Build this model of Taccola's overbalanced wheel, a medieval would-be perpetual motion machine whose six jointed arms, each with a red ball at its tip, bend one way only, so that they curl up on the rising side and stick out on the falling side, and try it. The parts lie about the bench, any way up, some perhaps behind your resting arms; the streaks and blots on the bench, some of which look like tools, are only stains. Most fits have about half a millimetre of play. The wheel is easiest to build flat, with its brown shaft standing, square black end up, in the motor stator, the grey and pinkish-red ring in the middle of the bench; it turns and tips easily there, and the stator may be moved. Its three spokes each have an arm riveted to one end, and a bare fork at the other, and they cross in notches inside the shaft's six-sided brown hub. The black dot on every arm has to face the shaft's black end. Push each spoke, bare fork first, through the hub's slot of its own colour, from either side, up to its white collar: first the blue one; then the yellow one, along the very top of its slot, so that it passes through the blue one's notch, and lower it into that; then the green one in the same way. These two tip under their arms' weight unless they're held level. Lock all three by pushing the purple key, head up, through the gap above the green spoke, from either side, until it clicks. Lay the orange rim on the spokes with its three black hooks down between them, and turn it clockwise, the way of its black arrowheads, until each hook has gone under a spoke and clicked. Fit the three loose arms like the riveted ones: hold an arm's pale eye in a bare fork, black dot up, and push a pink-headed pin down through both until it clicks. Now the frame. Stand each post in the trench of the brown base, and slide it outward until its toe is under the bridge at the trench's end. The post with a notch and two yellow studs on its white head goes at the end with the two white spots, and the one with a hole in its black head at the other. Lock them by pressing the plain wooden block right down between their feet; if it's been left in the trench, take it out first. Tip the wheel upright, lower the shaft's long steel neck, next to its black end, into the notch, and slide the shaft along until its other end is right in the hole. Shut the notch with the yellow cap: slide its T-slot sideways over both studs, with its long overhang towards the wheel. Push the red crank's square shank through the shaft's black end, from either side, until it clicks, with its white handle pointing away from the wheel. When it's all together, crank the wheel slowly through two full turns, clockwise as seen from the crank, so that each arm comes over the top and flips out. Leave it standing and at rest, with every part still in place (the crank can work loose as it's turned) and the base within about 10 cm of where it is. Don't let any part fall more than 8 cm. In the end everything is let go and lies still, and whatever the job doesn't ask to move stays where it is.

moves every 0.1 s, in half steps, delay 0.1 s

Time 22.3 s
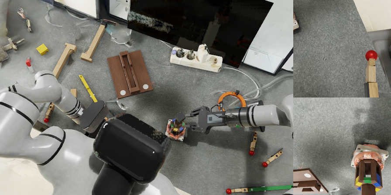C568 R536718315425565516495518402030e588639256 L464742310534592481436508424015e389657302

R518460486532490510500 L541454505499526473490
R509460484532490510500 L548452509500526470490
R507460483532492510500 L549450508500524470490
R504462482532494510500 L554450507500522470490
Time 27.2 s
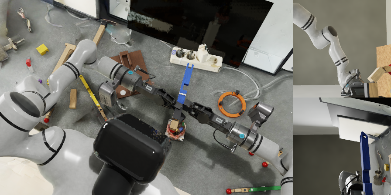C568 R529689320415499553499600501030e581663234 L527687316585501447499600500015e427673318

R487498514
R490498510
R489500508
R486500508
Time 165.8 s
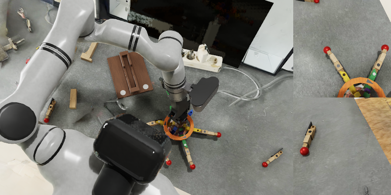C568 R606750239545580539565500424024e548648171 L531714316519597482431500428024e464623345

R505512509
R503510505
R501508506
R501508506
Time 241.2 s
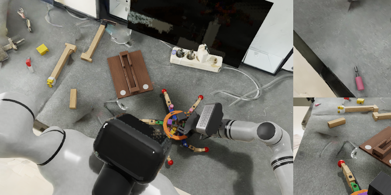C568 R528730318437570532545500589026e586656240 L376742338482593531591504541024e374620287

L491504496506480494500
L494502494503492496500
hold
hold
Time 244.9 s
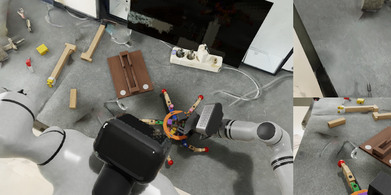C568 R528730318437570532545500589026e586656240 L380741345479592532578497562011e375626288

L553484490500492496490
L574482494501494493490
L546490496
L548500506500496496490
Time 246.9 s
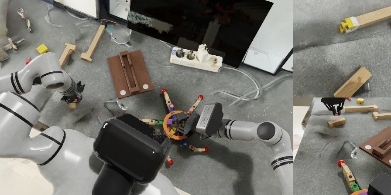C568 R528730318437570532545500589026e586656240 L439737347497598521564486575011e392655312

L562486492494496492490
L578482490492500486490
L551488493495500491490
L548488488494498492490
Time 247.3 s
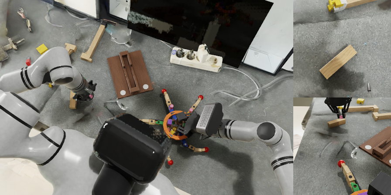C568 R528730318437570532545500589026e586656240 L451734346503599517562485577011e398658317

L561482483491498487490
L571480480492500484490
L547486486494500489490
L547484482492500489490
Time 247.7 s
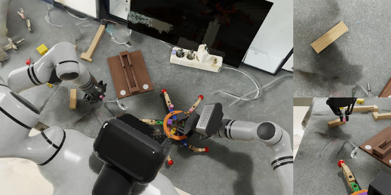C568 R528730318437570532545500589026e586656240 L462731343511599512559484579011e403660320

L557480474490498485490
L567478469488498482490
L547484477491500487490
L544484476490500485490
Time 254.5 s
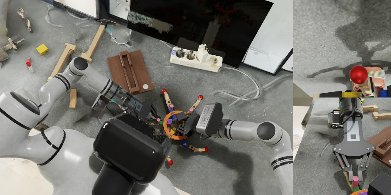C568 R528730318437570532545500589026e586656240 L513734321579546460545499589013e421676311

hold
hold
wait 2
L505486497
L510474497501500502500
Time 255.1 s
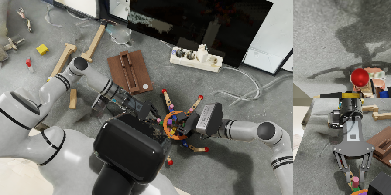C568 R528730318437570532545500589026e586656240 L513734321579546460545499589020e421676311

L510472497500500504500
L507472496500500504500
L504484498501502502494
L500498500503502501494
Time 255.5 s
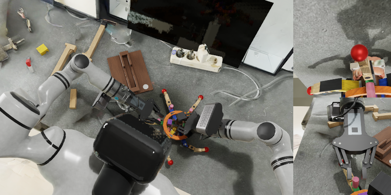C568 R528730318437570532545500589026e586656240 L515728320578548460545501589019e420675311

L500500500501500502491
L502500499500500500492
L500500500502500499494
L500500500500500500495
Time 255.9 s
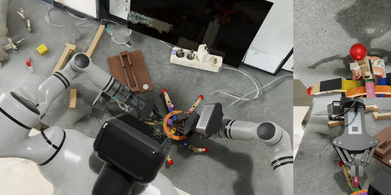C568 R528730318437570532545500589026e586656240 L515728320578549460545500589005e420675311

hold
hold
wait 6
L500506500
L500512500
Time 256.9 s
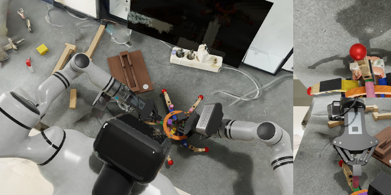C568 R528730318437570532545500589026e586656240 L515728320578549460545500589000e420675311

L500508500
L502508499
L502510499
L503508501
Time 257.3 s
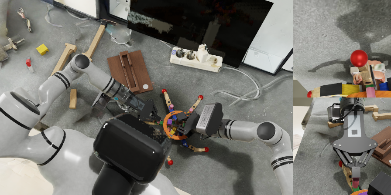C568 R528730318437570532545500589026e586656240 L514730320578549460545501589000e420675311

L499512503502500504500
L496518502
L496518502
L500500500500500500500
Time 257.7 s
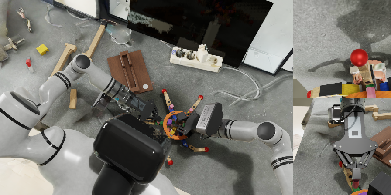C568 R528730318437570532545500589026e586656240 L515730320578548460546501589000e421675311

hold
hold
hold
L498492501
L498480501503498501500
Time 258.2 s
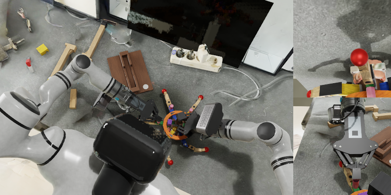C568 R528730318437570532545500589026e586656240 L515730320578548460546501589000e420675311

L500484500
hold
hold
hold
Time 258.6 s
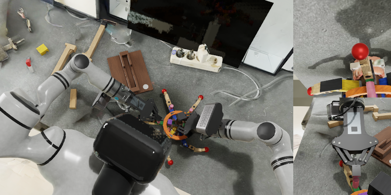C568 R528730318437570532545500589026e586656240 L515728320578549461545500589000e419675311

hold
L475486513
L452474525
L460482523
R500500500500494500490 L458494520
R500500500501486502490 L445496525
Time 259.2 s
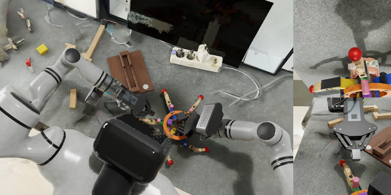C568 R528730318437570532545500590026e586656241 L508725323578549461545500589000e415673312

R500500500501484502490 L437500531
R500500500500486500514 L439502530
R501500502499486498512 L439506530
R501500502500486500509 L444506530
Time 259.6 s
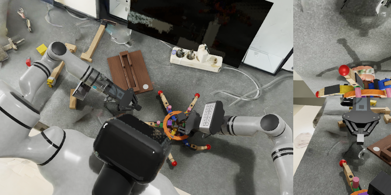C568 R529730318433570525535500594031e585655246 L495725329578549461545500589000e411669315

R495498503499490503500 L467502520
R496500500 L474502516
R496498500 L474502514
L474504514
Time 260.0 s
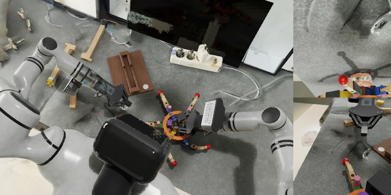C568 R528730318432570521529500596036e583655250 L488727333578549461545500589000e410667318

L481502510
L485500510
L487500509
L489500508
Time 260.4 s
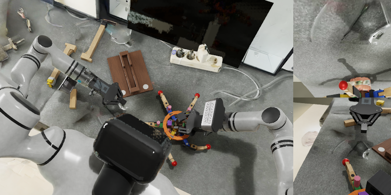C568 R528730318432570521529500596036e583655250 L483728335578549461545500589000e409665320

L489500508
L490500507
L490500507
L496498505
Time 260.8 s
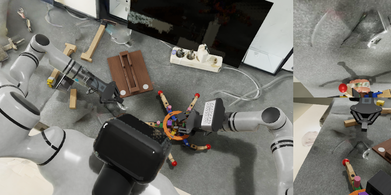C568 R528730318432570521529500596036e583655250 L481728336578549461545500589000e410665321

hold
hold
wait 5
R521478493 L497500506497490511538
R541458487 L494502514491478521538
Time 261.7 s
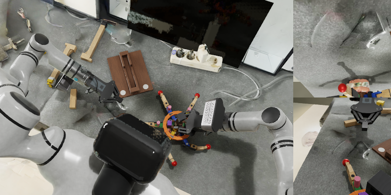C568 R528729317431570521529500596036e584654250 L481728337578550462544501590005e409664321

R537470494 L491506509496484514528
R527464495498508501510 L489508513499488512509
R523444497496514505510 L487506523497484515500
R531434499496516505506 L487506530497482515500
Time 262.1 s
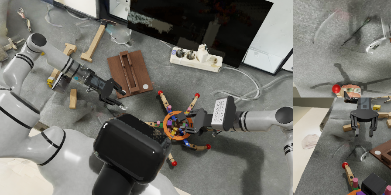C568 R534720316431569522532502595042e588650247 L480728340576556469532509594037e405664317

R521462498496510502500 L489506517498490510500
R514460504496512505500 L489504522498488510500
R510442510493520508500 L485506535497482515500
R514430518496522509500 L481506542498480517500
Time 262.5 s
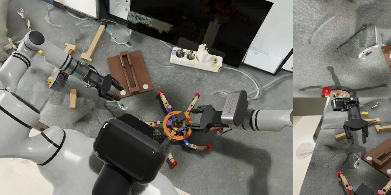C568 R537709317430567527542508590046e591646243 L478728345574562475520514597037e402662316

R505440527494522510500 L479506550498478517500
R495444537492524511500 L476508556500476516500
R490454532496518509500 L483506548500482513500
R484462538496520509500 L482504551500482513500
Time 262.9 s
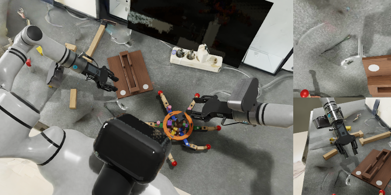C568 R536697322430562535555517582046e594642241 L474729356570570486502518598037e400660318

R474466548493524513500 L478506561501476515500
R475472543497518511500 L479506554502480512500
R471482543495516512500 L480504552501482511500
R464488551493520513500 L476506561500476513500
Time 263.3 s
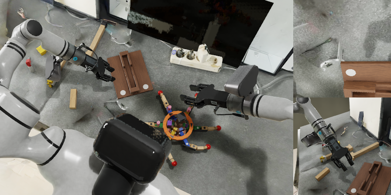C568 R531690331430558543565526571046e593641243 L470730366565576496486517597037e400658320

R463488549495518512500 L478506557502480512500
R462494548496518514500 L478506557502480512500
R459498554495520516500 L476506565502474512500
R461500546496516514500 L478504557503480510500
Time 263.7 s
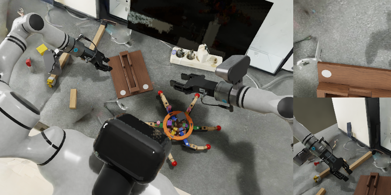C568 R524688341431553550572537559046e591644247 L466731379557582506468515593037e401655324

R461502546494516514500 L478504557503480510500
R460508549493520517500 L476504565504474512500
R465510541494516514500 L480502556505478509500
R469514535495516516500 L477504555505478509500
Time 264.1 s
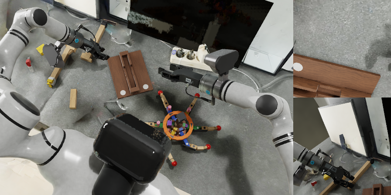C568 R516689350432547556573549547046e587648252 L461732391550585517451511587037e403653327

R471518538494520519500 L473508564503472510500
R477518528494516514500 L481504553504480507500
R485520522493516517500 L483502552506478506500
R490524519492520523500 L477504560505470509500
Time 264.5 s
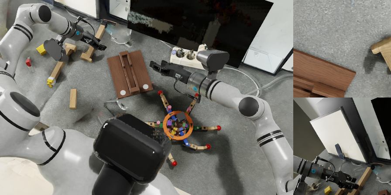C568 R510691357434541562572560536046e583653254 L457732402541587527436506577037e406652330

R493522508493516517500 L483502545506480506500
R497510504498506505500 L489502540505482504500
L484508538505476504500
L490504537505480504500
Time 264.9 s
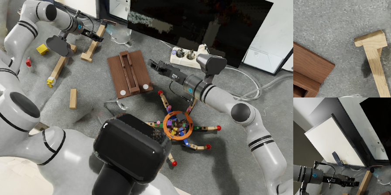C568 R508694358435537566568567529046e580657253 L453733412532588536423501564037e408651333

R504502503 L496502518502490504500
R504502503 L498500517503490501500
L493504517504486500500
L493504517504484503500
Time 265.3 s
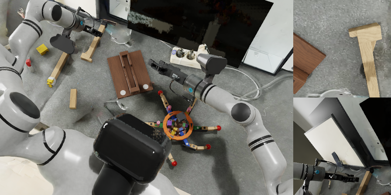C568 R509694359435538566568567529046e580657253 L451733417526587542416499555037e411651334

L496504514504488503500
L499502514503492501500
L498504505
L497502506503486501500
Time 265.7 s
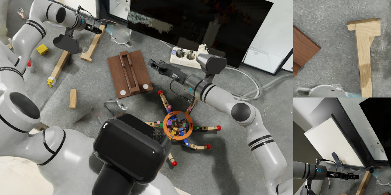C568 R509694359435538566569567529046e580657253 L450733420522586545412497548037e412652334

L497502511507474501500
L498504510507480501500
L496506502503492501500
L497504499
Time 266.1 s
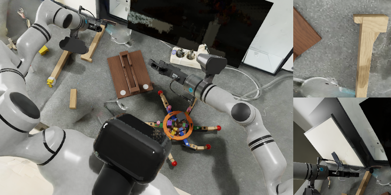C568 R509694359436538566569567529046e580657253 L449733422515585551406496535037e413654334

hold
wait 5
L493526483
L488548465
L487548464
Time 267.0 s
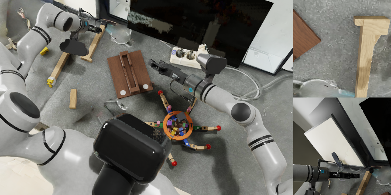C568 R509694359436538566569567529046e580657253 L449736420515584552406496534037e412655332

L490538473
L494534480502502499500
L493536479
L494528485
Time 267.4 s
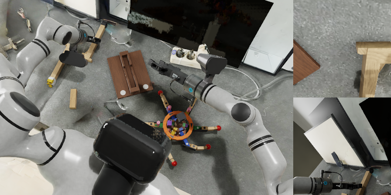C568 R509694359436538566569567529046e580657253 L447744415515584551406496535037e411660327

L498524496
L502520504
L507514505
L508512507
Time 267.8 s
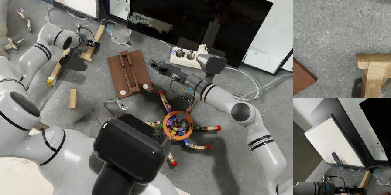C568 R509694359436538566569567529046e580657253 L446749414515584551406496534037e412661326

L506512506
L505508504
L505506504
L505508504
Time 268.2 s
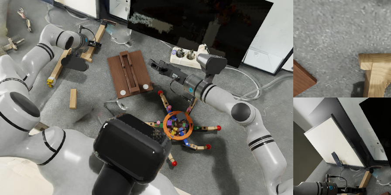C568 R509694359436538566569567529046e580657253 L446751416515584551406496535037e414662327

L506504503499500498462
L505500502499502498462
L501498502500502500476
L498498501500500500481
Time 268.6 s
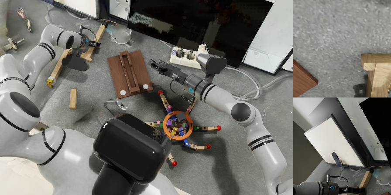C568 R509694359436538566569567529046e580657253 L447752416516585551407497535020e415662328

L498498501500500500481
L498498501502500499481
hold
hold
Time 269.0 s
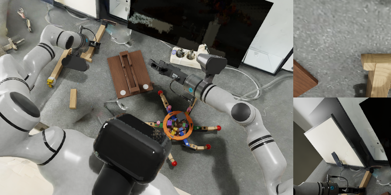C568 R509694359436538566569567529046e580657253 L447752416517584551407497535020e415662328

hold
hold
L500478487
L500458470
L497444452
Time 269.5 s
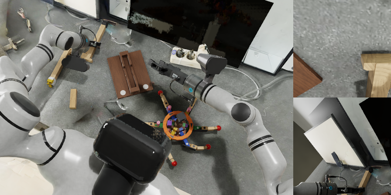C568 R509694359436538566569567529046e580657253 L448749414517584551406498535020e412662326

L496438438
L507446444504512495490
L515454456510522488490
L528454455511526483490
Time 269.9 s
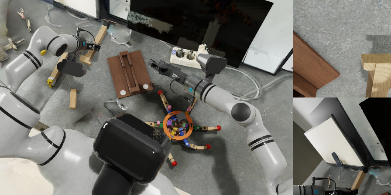C568 R509694359436538566569567529046e580657253 L451737403523582552409499541020e401660318

L548448454512528480490
L560446452514526479490
L568446450514526479490
L576444448515526478490
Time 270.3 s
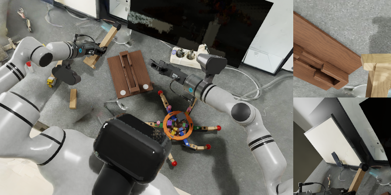C568 R509694359436538566569567529046e580657253 L462726393545572553420506560020e392658309

L580442450517526477490
L569452456514522479490
L556460465511516483490
L552462470512516484490
